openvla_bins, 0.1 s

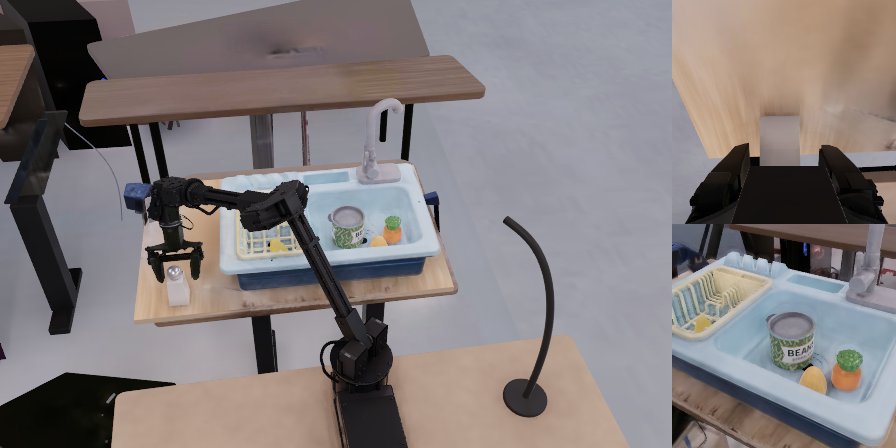R -285 88 1252, 6 93 35, 99 -9 7, 51. Camera 927, 0 -74 -67

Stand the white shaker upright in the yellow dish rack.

128 126 123 150 126 131 253
